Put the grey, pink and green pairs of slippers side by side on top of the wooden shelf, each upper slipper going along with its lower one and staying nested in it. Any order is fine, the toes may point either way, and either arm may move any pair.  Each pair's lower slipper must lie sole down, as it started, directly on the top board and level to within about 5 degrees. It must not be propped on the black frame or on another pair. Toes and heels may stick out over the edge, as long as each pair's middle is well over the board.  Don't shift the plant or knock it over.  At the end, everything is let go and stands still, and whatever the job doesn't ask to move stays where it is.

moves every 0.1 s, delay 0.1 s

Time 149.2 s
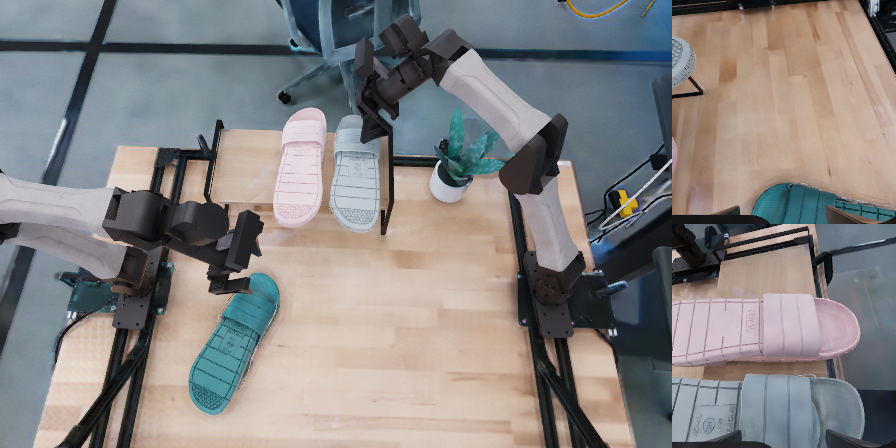C565 R517703402429570491507520598073 L461712320568572489482502402074

R513480471502499503500 L483528491502509499500
R512481462503498503500 L478534489502510501500
R504479472505499505500 L482528491501508501500
R501480470505499505500 L483528492501508501500
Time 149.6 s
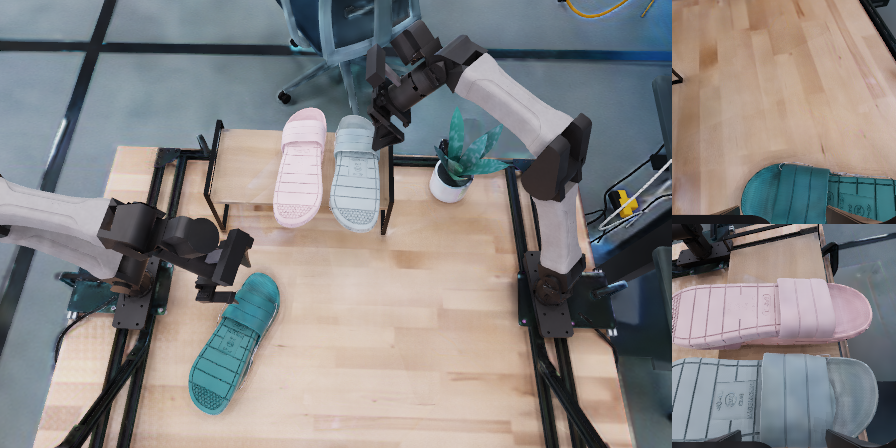C565 R522701393430571490506519598073 L453721317565574485473504404074

R503485467504500505500 L482529492502509500500
R508489460503500503500 L477535490502510501500
R506487467503501503500 L481529492502508501500
R505484467504501504500 L491517495501505500500
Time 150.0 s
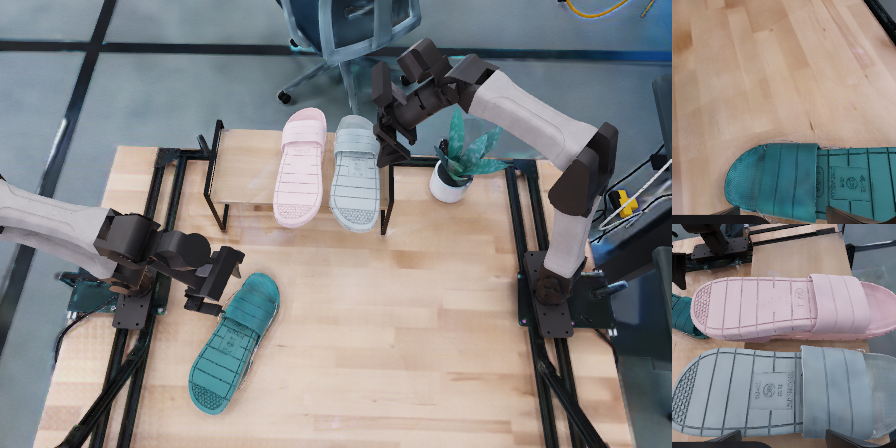C565 R524701381430571491503516599073 L446730315561577481465505406074

R506485466504501504500 L500507498
R509489458503501503500 L503503499
R507489467502501503500 L502504499
R507489467503501503500 L501504500
